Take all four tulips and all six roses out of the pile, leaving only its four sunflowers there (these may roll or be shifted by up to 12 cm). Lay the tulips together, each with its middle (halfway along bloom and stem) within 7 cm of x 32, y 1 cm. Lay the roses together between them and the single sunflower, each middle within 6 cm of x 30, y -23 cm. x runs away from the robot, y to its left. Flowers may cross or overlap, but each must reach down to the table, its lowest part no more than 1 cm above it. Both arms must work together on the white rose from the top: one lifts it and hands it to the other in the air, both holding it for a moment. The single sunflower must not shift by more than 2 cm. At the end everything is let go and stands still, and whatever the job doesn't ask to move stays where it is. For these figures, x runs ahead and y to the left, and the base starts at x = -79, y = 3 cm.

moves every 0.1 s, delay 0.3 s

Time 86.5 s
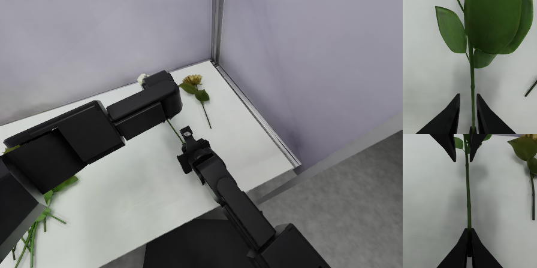C560 R489637314456557569584500554004e563611224 L469628333493599511584500554021e421575284

R502501502500494499496 L446507448502502502500e448500442
R508504507499492499496 L450504446504504502500
R509506509499488500496 L453502443504505502500
R518510517500484497496 L453504439505504502500
R521514518499480496496 L453505439504504502500
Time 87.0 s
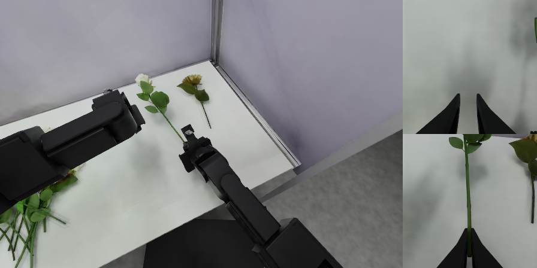C560 R488637315449557565579501561004e569609230 L442628316491598517587499550021e397574262

R522515521499479496496 L453504438503504502500
R521517520499479496496 L451502441504504503500
R518519516498484496497 L451502440503503504500e484464415
R517520513497488495497 L449502440503503504500e490457420
R510519506497492497497 L450503441503503504500
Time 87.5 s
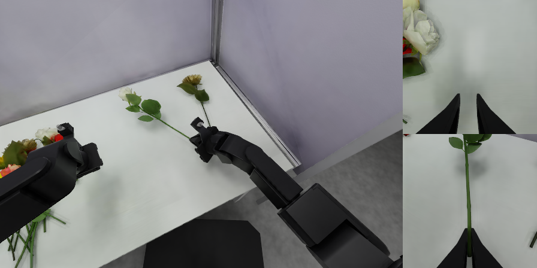C560 R495641322430558541550499587004e582603247 L418632290491595529591496542021e381567223

R507517505497496497497 L445503440502503506500
R505514501498498497497 L445504441502503505500
R502511500 L442507438501501505500
R500507500 L442509435500500505500
R500505500499500498497 L443510433501500505500
